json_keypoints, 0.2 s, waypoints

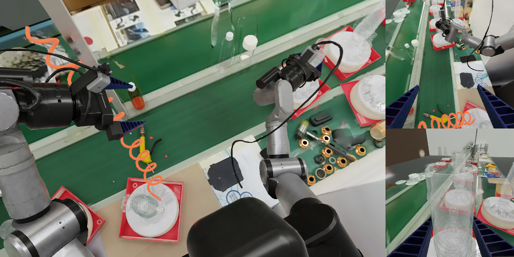R 487 -661 292, 31 -93 -17, -95 -32 1, 63. L 457 28 565, -6 -84 -54, -100 6 0, 102. Camera 147 27 1134, 32 -16 -94, -44 -90 0
{"right": {"points": [449.8, -548.5, 312.3, 526.5, -647.5, 291.1, 447.8, -673.9, 292.3]}, "left": {"points": [464.0, 128.7, 630.7, 396.4, 32.1, 565.6, 518.3, 24.2, 565.3]}}

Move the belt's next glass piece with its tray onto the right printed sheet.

{"right": {"points": [450.1, -507.9, 361.7, 515.0, -609.6, 345.1, 476.7, -625.6, 345.1]}, "left": {"points": [464.1, 128.7, 630.6, 395.8, 32.1, 565.6, 518.9, 24.2, 565.2]}}
